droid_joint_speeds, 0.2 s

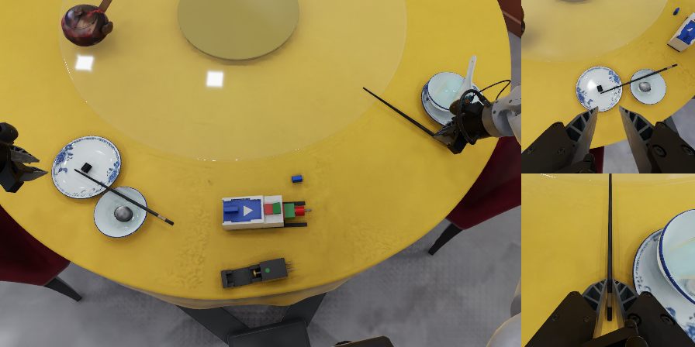R joints -24 -41 -40 -23 78 -7 56, 456 -492 18, 31 29 -91, 69 -72 0, 5. L joints -7 -29 33 -61 -48 13 -60, 479 395 158, 19 -33 -93, -86 -50 0, 33. Camera 104 19 856, 37 -7 -93, -19 -98 0

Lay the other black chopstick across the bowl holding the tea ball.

[0.03, 0.03, -0.01, -0.07, -0.01, 0.01, -0.04, 1.00, 0.00, 0.00, 0.00, 0.00, 0.00, 0.00, 0.00, 0.59]
